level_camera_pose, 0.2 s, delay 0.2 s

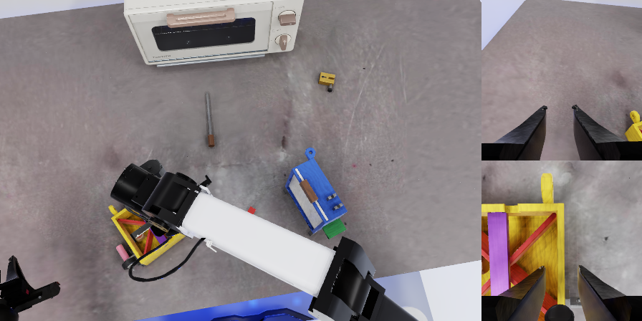R -138 718 160, -17 96 22, 79 0 61, 28. L -361 572 36, -33 48 81, 93 0 37, 23. Camera 764, 0 94 34, 100 0 0
R465680290483596522579500561028 L410643259467548581593500537023

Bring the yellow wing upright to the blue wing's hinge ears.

R466681290484597521579500561000 L410643259467548581593500537022
